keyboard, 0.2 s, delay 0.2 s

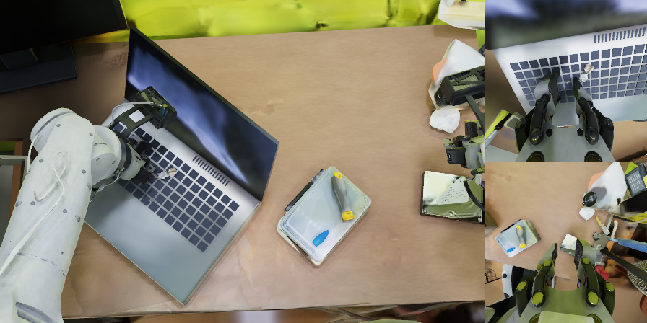R 339 886 341, -16 86 48, 95 0 31, 33. L -172 1013 351, 26 93 25, 70 0 -71, 21. Camera 1085, 0 94 33, 100 0 0

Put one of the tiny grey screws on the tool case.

L> f5 q1 x1
